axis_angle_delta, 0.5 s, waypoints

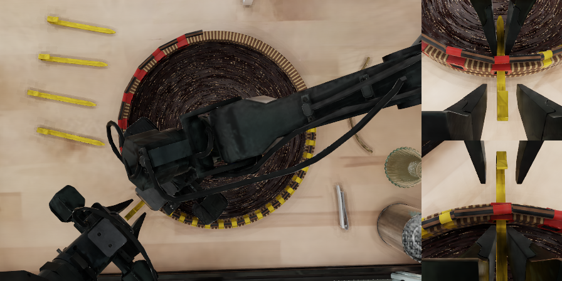R -201 75 43, -41 45 -79, 73 68 0, 7. L -239 116 57, 43 -46 -78, -73 -68 0, 24. Camera -127 -4 701, 0 -1 -100, -2 -100 1

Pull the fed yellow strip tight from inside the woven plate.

right position: 1.8 -2.0 0.0; rotation: -0.28 -0.75 0.60 0.2; gripper: 0.0
left position: 2.0 -2.0 1.6; rotation: -0.93 -0.11 0.36 0.9; gripper: 2.6
